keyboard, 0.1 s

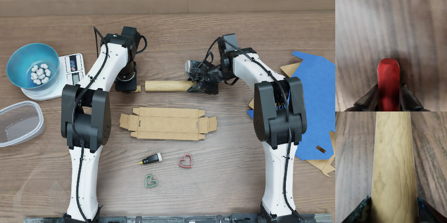R 70 879 429, -71 70 -2, 0 2 100, 36. L -147 881 421, -6 100 -4, -4 3 100, 16. Camera 900, -1 93 36, 100 1 0

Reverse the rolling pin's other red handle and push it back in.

R> x10 L> s1 x16
